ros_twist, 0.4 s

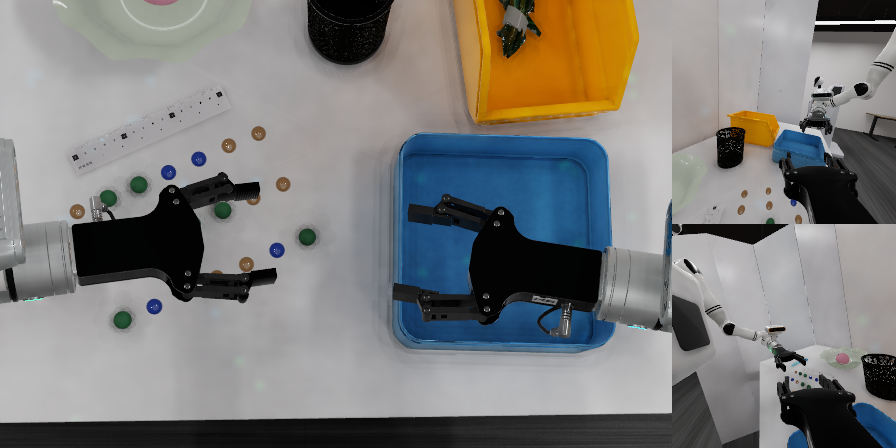R 281 -84 152, 19 97 -15, 96 -22 -18, 62. L 301 46 133, 17 -97 -20, -97 -20 13, 62. Camera 149 2 850, 22 -3 -98, -1 -100 3

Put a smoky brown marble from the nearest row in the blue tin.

right_twist: {linear: {x: -0.020, y: -0.046, z: -0.004}, angular: {x: -0.24, y: -0.04, z: 0.10}}
right_gripper: {position: 0.034}
left_twist: {linear: {x: -0.004, y: 0.011, z: -0.016}, angular: {x: 0.38, y: 0.08, z: 0.03}}
left_gripper: {position: 0.027}
